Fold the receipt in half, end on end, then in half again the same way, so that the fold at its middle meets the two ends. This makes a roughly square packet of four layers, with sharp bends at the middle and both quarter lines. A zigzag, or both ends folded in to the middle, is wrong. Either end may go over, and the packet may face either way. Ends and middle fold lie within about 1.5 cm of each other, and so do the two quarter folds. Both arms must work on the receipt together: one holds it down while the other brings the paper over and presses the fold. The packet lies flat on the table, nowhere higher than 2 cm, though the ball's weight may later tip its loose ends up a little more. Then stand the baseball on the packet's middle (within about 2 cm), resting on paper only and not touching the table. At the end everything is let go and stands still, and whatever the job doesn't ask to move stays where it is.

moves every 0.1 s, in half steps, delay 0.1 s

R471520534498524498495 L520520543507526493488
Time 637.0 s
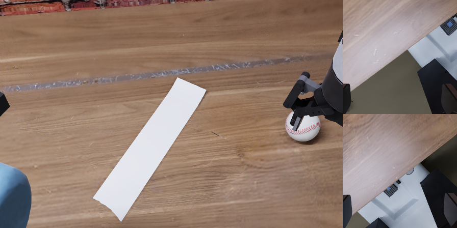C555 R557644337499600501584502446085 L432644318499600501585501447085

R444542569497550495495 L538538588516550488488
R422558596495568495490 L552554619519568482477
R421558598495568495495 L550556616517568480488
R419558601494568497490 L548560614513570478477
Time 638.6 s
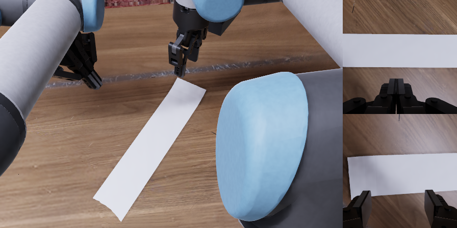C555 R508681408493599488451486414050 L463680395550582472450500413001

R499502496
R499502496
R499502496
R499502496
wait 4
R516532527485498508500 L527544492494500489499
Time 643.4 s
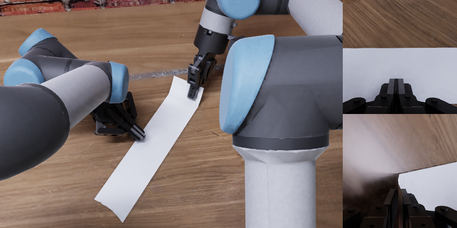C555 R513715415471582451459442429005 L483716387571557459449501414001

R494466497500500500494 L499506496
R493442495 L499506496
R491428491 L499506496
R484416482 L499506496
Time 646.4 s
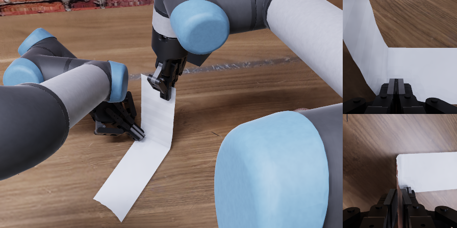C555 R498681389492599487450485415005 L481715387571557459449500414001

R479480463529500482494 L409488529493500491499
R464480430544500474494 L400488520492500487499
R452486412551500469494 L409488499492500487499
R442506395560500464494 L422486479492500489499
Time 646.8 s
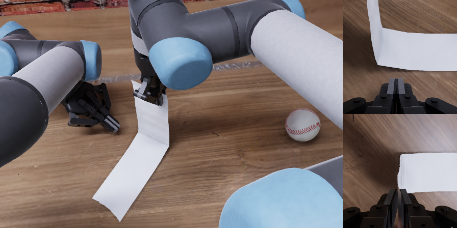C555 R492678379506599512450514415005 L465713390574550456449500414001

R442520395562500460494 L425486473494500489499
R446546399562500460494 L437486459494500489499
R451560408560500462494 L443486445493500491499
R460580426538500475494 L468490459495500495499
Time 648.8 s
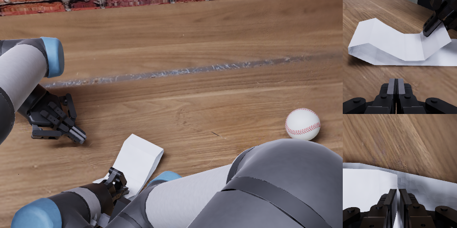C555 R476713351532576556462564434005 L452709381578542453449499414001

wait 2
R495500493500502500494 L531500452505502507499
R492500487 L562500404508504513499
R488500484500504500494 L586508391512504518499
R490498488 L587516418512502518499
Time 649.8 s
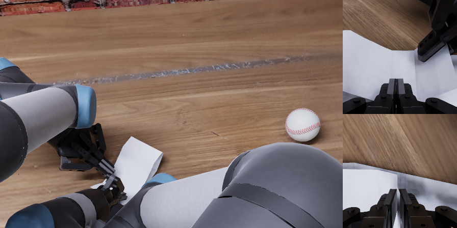C555 R475713349534577555461564434005 L468714363571555456448500415001

R496496501 L504518499
R496496499 L504516499
R493492495497498506514 L502512498
R492488489495498507512 L502510498
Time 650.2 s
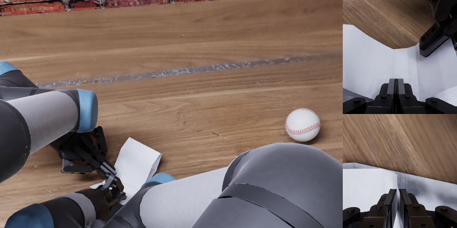C555 R474713348533577555460564434005 L468716363571555456448500415001

R488488482490494517532 L502508498
R487490478487492520522 L502508498
R485488476484490530531 L502506498
R487484476481490532518 L502504498
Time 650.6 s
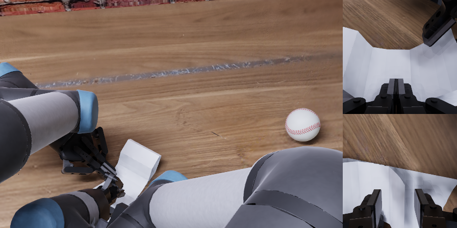C555 R471711345521584550456554428037 L468716363571555456448500415001

R497472492483490532512 L502504498
R505462505484492528500 L500504498
R523456536478496525500 L500504498
R534458555469500522500 L500504498
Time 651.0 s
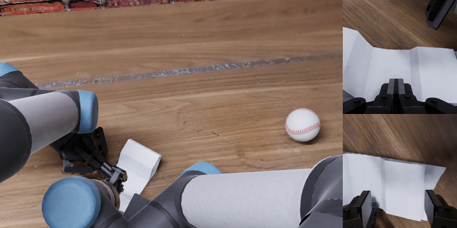C555 R472705345502592540452536420050 L468716363571555456448500415001

R552464584458502522500 L500504498
R559466597454502526500 L500504498
R564472604437500527505 L500504498
R560474602422500525505 L500504498
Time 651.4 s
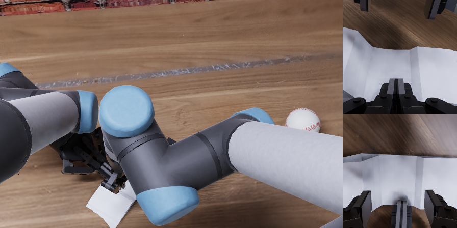C555 R482699361488599511448503415050 L468716363571555456448500415001

R550494586418496524505 L500504498
R542510573424496525500 L500504498
R531536553433494527500 L500504498
R526546546437496527500 L500504498
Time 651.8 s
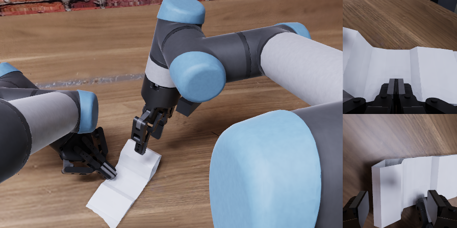C555 R490700374474589462454454424055 L468716363571555456448500415001

R514536526461496517500 L500504498
R508516513485500508500 L500504498
L500504498
L500504498
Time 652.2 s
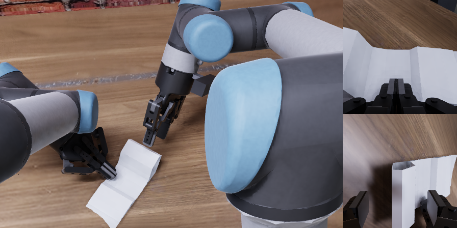C555 R492705377468579448459439433055 L468716363572555456448500415001

L500504498
L500504498
L500504498
L500504498
L500504498
L500504498
L500504498
L500504498
L500504498
R495518495496500501500 L500504498
R492536489491500505500 L500504498
R483544475496498501500 L500504498
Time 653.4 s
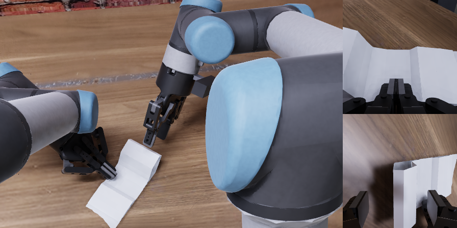C555 R491707377467578446459437434055 L468716363572555456448500415001

R479540465504498499500 L500504498
R477528462507500495487 L500504498
R481516467502500498487 L500504498
R489500480493500503470 L500504498
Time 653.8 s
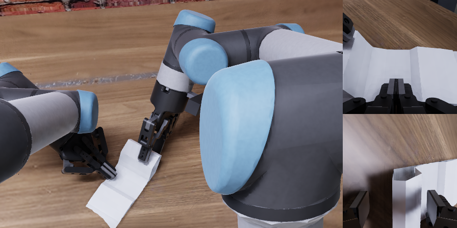C555 R488713371468579448459439433042 L468716363572555456448500415001

R494492489487498508482 L500504498
R498488500480500513467 L500504498
R501488504478500515482 L500504498
R501486504482500510483 L500504498
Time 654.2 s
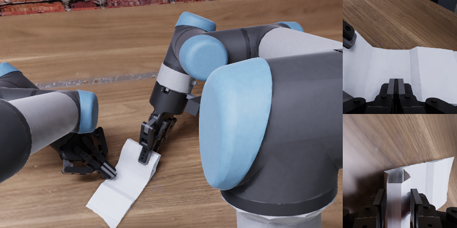C555 R487711370463570440463429440009 L468716363572555456448500415001

R500484500489498505500 L500504498
R500478500498498500500 L500506498
R502476502502500498500 L500506498
R501480504507500497493 L498506498
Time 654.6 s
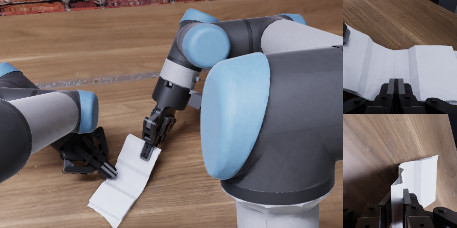C555 R487708370462567437465426443007 L469716363572554457448501415001

R501486504509500495493 L497506495
R498490500513500492493 L499506496
R497488493518500488493 L499506496
R488480482535500479493 L499506496
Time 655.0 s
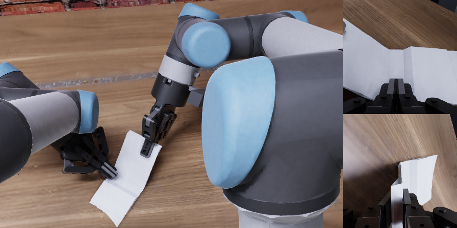C555 R487706370465573442461432438007 L469716363572554456448501415001

R484474473551498469493 L499504496
R479472465562498462493 L498504498
R477474462564500461493 L498504498
R477482462560500464493 L498504498
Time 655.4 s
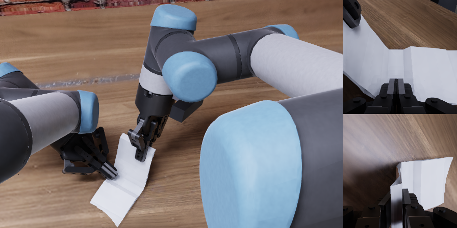C555 R484702365483594471451467419007 L469716363572554456448500415001

R479488465553500467493 L498504498
R487494480529500482493 L498504498
R494494489511500492493 L498504498
R500496500 L498504498
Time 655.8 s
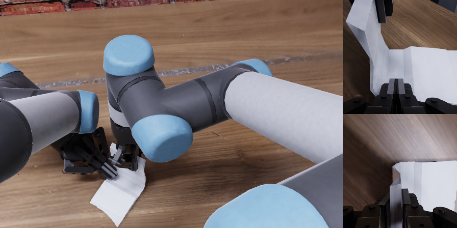C555 R482701361496600494448493415007 L469716363572554456448500415001

R500496500 L498504498
R500496500 L496504497
R500496500 L496504497
R500496500 L498504498
L498504498
L496504497
L496504497
L496504497
L496504497
L496504497
R510504516482500512493 L496502497
R520512531464500523493 L496500499
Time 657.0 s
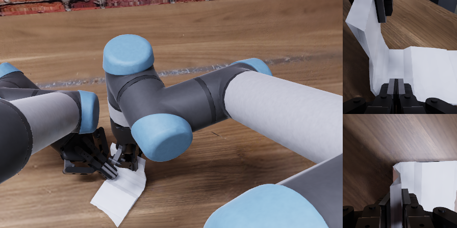C555 R482701361496600491448490415007 L469716363572554456448500415001

R526522544442500538493 L500494500
R524528542431500543493 L502490502
R518522531445500534493 L507492507
R510516518467500521493 L511496510
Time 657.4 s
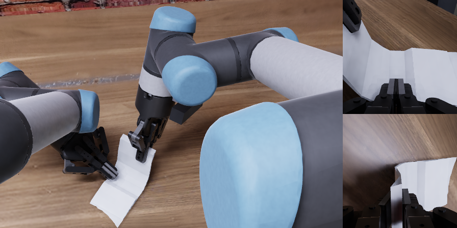C555 R486705369473585455456447427007 L469715363571554456447500415001

R503508505489500506493 L509502507
R501506504 L503508505
R498502498489500506514 L501508504
R495500493478500513509 L502508502
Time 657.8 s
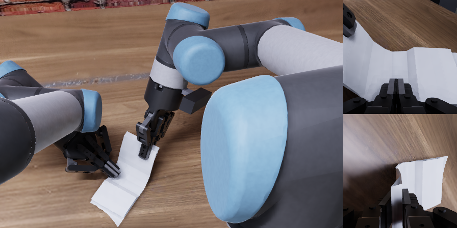C555 R487705369470581450458442431007 L470716364571554456447500415001

R500492502467500521511 L500508500
R506488513462500523500 L500506500
R510496518471500518488 L500506500
R506508513484500510486 L500506500
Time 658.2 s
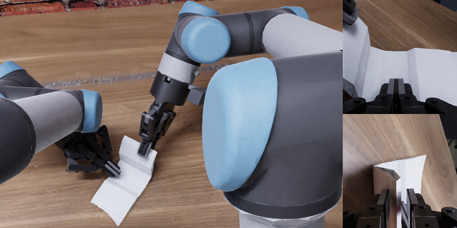C555 R487703370460564435467424445016 L470716364572554456448500415001

R505512507496500501483 L500506500
R503508505498500500495 L500506500
R502506502502502498500 L500506500
R500506500 L500506500
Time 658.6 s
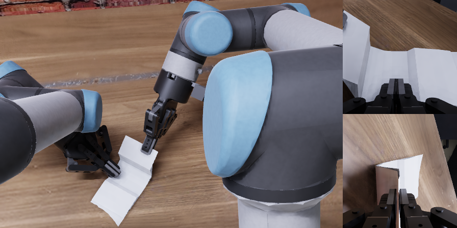C555 R488704371460563434467423446003 L470716364572554456448500415001

R500504500 L500506500
L500506500
L500506500
L500506498
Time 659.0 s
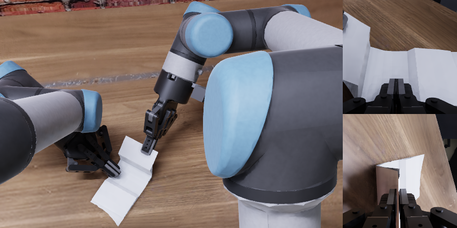C555 R488704371460564435466423445003 L470716364572554456448501415001

L500506498
L500506500
L498506498
L498506498
L500506498
L500506498
L498506498
L498506498
L498506498
R498492498520500489496 L498506498
R497484495538500477496 L498506498
R492474487560498462496 L498506498
R487472478569498457496 L498506498
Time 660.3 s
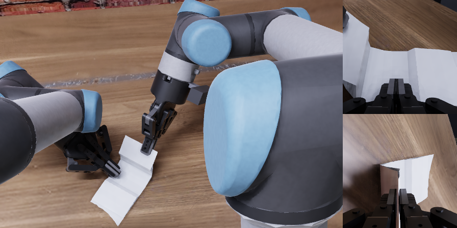C555 R487703370468580448458440432003 L470716364572554456448501415001

R480474469571498456496 L500506498
R479478465569500459497 L498506498
R480486469553500467497 L498506498
R484490471542500474497 L498506498
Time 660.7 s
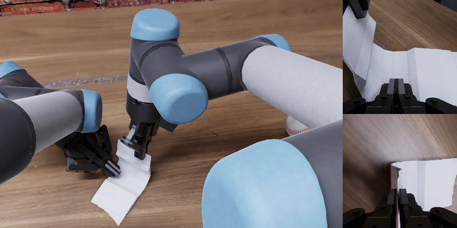C555 R484699365492599488448486416003 L470716364572554456448501415001

R490494484520500487497 L498506498
R495494491509500495497 L498506498
R498496500 L498506498
L498506498
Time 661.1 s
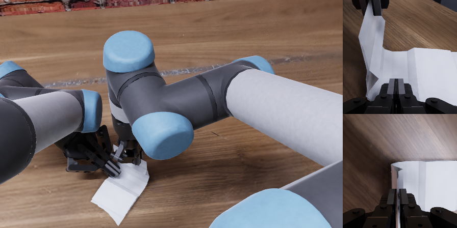C555 R483699363498600496447496415003 L470716364572554456448500415001

L498506498
L498506498
L498506498
L498506498
L498506498
L498506498
L498506498
L498506498
L498506498
R500500498502498498497 L485496506
R498500498505498497497 L470488512
R494502487520500487497 L435484527496500497499
R487504478535500479497 L414486536495500493499
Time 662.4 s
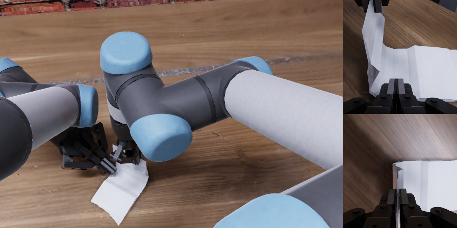C555 R482698363500600501448501414003 L466714366572554456447500415001

R479510461558500464497 L408486533494500489499
R476516454571500458497 L419484519494500489499
R475526448571502456497 L432480508492500487499
R477532452565502459497 L441476506492500485499
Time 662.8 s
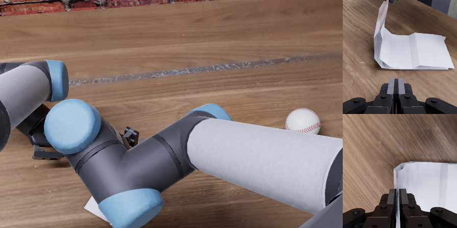C555 R478700355524588540454547425003 L450711370575547453447499415001

R482538459538500473497 L465484503495500489499
R485540465518500486497 L486492502
R490542470497498504515
R490546470492496511515
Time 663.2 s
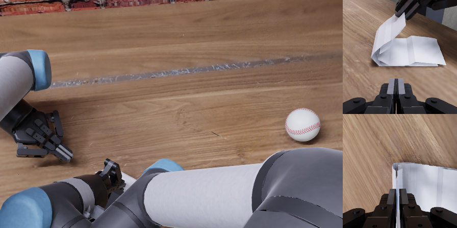C555 R474705349532577555460564434003 L446709370577542452447500415001

R492544473480492525533
R492544473469490534521
R494536475459490545527
R493528477457492548515
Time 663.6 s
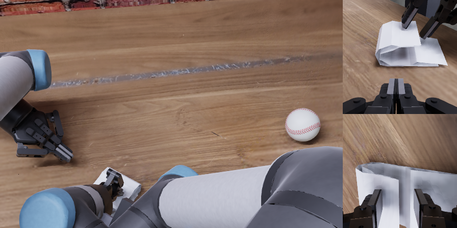C555 R471712344512590543453543423035 L446709370577542452447500415001

R498516486471496532510
R503508494486498514500
R506506499
R506506499
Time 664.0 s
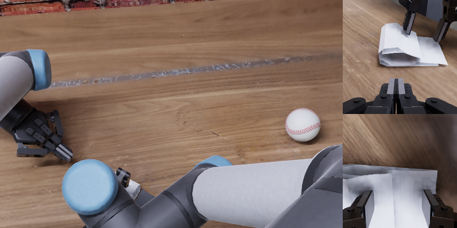C555 R470713343498595531450526417045 L446709370577542452447500415001

R505506497
R507506497
R505506497
R502504498
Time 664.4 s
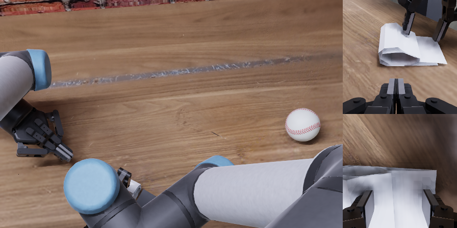C555 R471713343498595531450526417045 L446709370577542452447500415001

hold
hold
hold
hold
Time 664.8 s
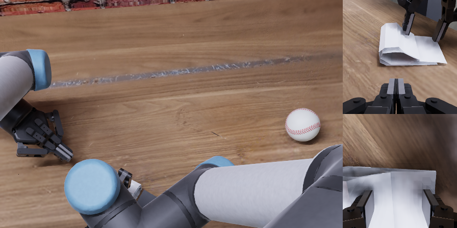C555 R471714343498595531450526417045 L446709370577542452447500415001

L518500444505496507499
L534500388508492513499
L558510361510494518499
L569518383508498515499
L557526427506500511499
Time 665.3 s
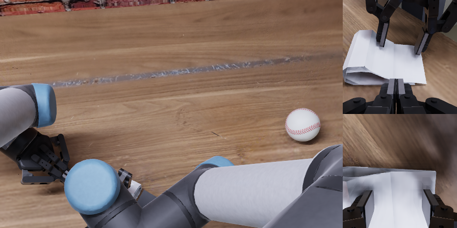C555 R471714343498595530450525417045 L455711350575551457450500413001

L534526458503500508499
L512526488
L507524491
L503518496
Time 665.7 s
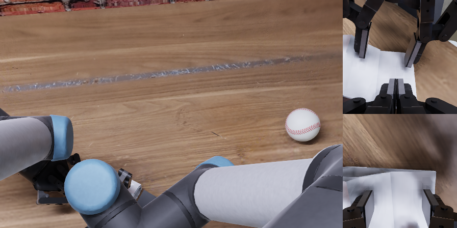C555 R471714343498595530450525417045 L459715346573555459451500413001

L503512496
L506508503
L511506510
L512506514
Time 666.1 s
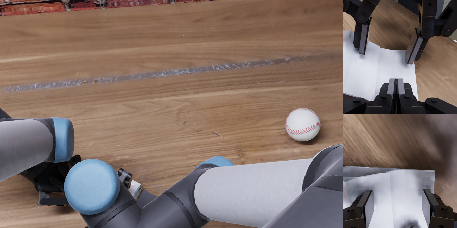C555 R471714343498595530450525417045 L459716347573555459450500413001

L512506516
L509506509
L506506503
L503506496
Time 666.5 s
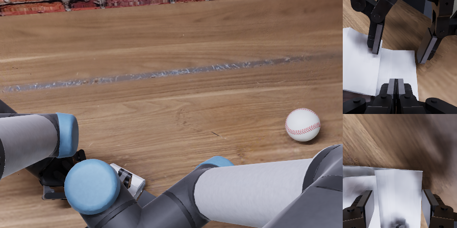C555 R471714343498595530450525417045 L461716349573555459450500413001

L503506496
L503506496
L501504496
L501504496
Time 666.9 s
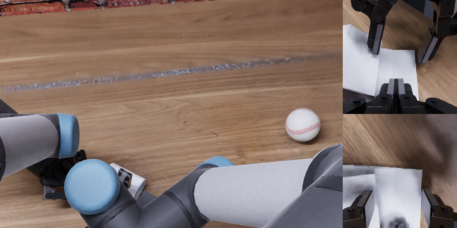C555 R471714343498595530450525417045 L461716349573555458450500413001

L501504496
L500504498
L500504498
L500504498
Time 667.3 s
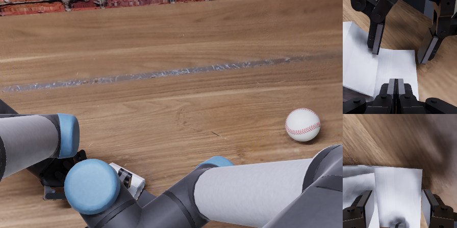C555 R471714343498595530450525417045 L461716349573555458450500413001

L500502498
L500502498
L500504498
L498504498
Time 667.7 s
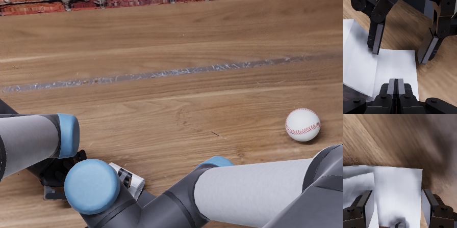C555 R471714343498595530450525417045 L461716349573555458450500413001

L498502498
L500502498
hold
hold
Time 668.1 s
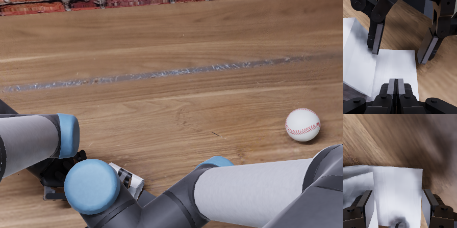C555 R471714343498595530450525417045 L461716349573554458450500413001

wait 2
R505476505491496507500
R511452510482492516500
R518434529457492530500 L498490498
R522434544438496538500 L499478496
R534448572417500541500 L496464485
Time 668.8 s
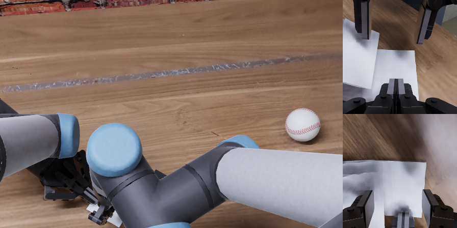C555 R473705346483598507452497413045 L461715348573554458450499413001

R542466587409498539500 L493458477
R535504578412494534495 L490474458502498500499
R523532554419492531495 L489494448504498503499
R507552523445494520494 L494520455503500505499
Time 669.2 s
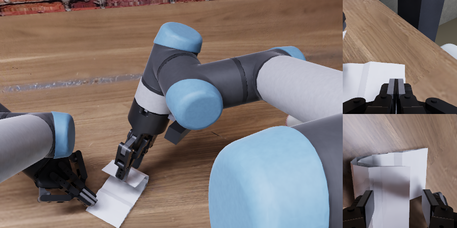C555 R479704359463581454461442429040 L460711342573555459451500413001

R504552513466496513500 L500530472503500507499
R499544504487498504500 L504530488
R501534504 L503524494
R502518502 L502512498
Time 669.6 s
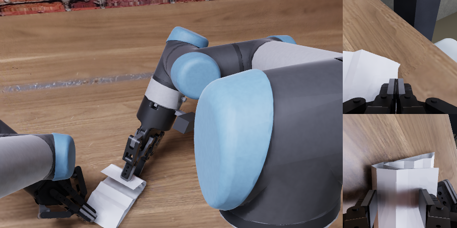C555 R479712360460570441465429439039 L460715339571557460451500413001

R502508500 L500506498
hold
hold
hold
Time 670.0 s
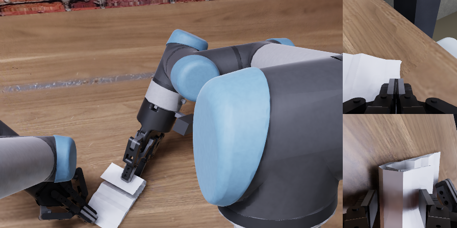C555 R479713360460571442465429438039 L460716339571557460451499413001

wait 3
R504488503504504499500 L495484503500504498499
R508474503507508497500 L491466507499508496499
R508446501529506484506 L464456541495508489499
R508430499548502473506 L439460574492504485499
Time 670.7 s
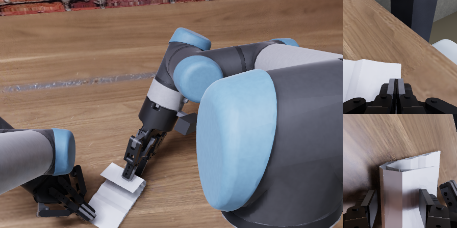C555 R480709361460574447461433436040 L458712340571555456448499415001

R500424486575500456510 L432476605492500483499
R495430477586500448505 L444490607492500485499
R485450463593502443500 L459502613494500489499
R483466463593500443500 L465504616494500489499
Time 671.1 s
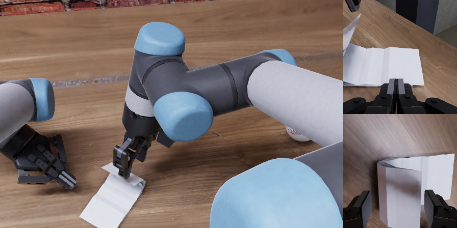C555 R480697358488599493449487415050 L448709359576545453447500415001

R486484472559500466500 L479504576497500493499
R492490487526500486500 L489502533
R498496500
R498496498
